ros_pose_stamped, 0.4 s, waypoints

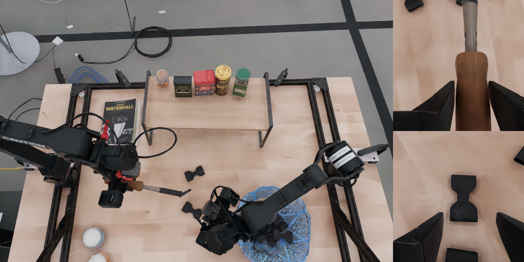R -136 -3 48, 34 56 -76, 86 -50 1, 48. L -64 213 156, -15 -34 -93, -98 14 11, 30. Camera -306 22 1033, 42 0 -91, -2 -100 0
right_pose: {position: {x: -0.1359, y: -0.0033, z: 0.0478}, orientation: {x: -0.811, y: -0.468, z: -0.306, w: 0.169}}
right_gripper: {position: 0.0478}
left_pose: {position: {x: -0.0643, y: 0.2131, z: 0.1564}, orientation: {x: 0.649, y: -0.737, z: 0.077, w: 0.171}}
left_gripper: {position: 0.0299}

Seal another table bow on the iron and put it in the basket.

right_pose: {position: {x: -0.1339, y: 0.0109, z: 0.0293}, orientation: {x: -0.814, y: -0.464, z: -0.307, w: 0.168}}
right_gripper: {position: 0.0475}
left_pose: {position: {x: -0.0643, y: 0.2130, z: 0.1563}, orientation: {x: 0.650, y: -0.737, z: 0.077, w: 0.171}}
left_gripper: {position: 0.0000}
